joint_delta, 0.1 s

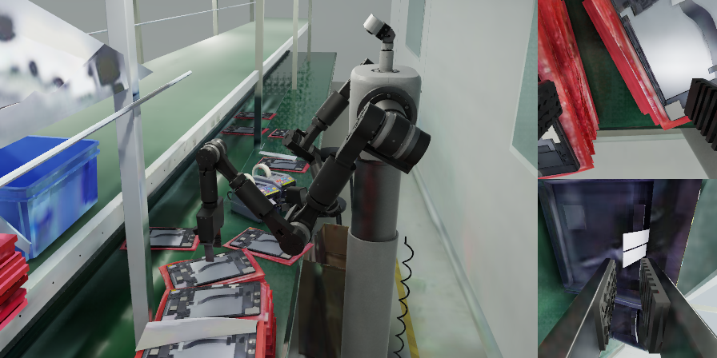R joints -52 99 -21 -80 -20 135 32, 368 -226 94, 79 -58 -18, 14 -10 98, 16. L joints -117 -98 97 -109 4 138 -7, 480 426 207, -3 -1 -100, -1 -100 1, 80. Camera 125 1767 930, 13 -93 -34, -99 -14 0

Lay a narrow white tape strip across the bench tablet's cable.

R502497501500501497498501
